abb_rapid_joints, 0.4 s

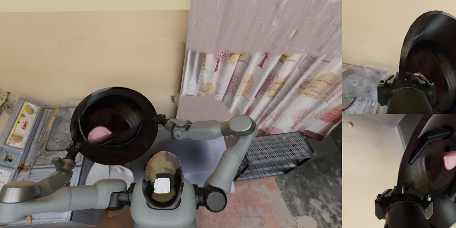R joints -131 -65 80 113 -54 -19 -18, 543 118 489, 61 71 -36, -68 70 23, 13. L joints 46 43 57 -121 -127 -45 33, 366 534 489, 98 -2 -20, 3 -97 24, 15. Camera -176 -17 1560, 56 0 -83, 2 -100 2
T_ROB_R: MoveAbsJ [-130.6,-65.1,80.2,113.3,-54.2,-19.0,-17.7], vmax, fine, tool0;
T_ROB_R: g_MoveTo 12.9;
T_ROB_L: MoveAbsJ [46.3,43.0,56.6,-121.0,-126.6,-45.4,32.5], vmax, fine, tool0;
T_ROB_L: g_MoveTo 14.7;

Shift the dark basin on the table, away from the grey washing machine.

T_ROB_R: MoveAbsJ [-130.6,-64.1,79.9,114.5,-53.9,-19.3,-18.8], vmax, fine, tool0;
T_ROB_R: g_MoveTo 0.0;
T_ROB_L: MoveAbsJ [46.9,42.0,55.5,-120.9,-126.1,-45.2,31.5], vmax, fine, tool0;
T_ROB_L: g_MoveTo 0.0;
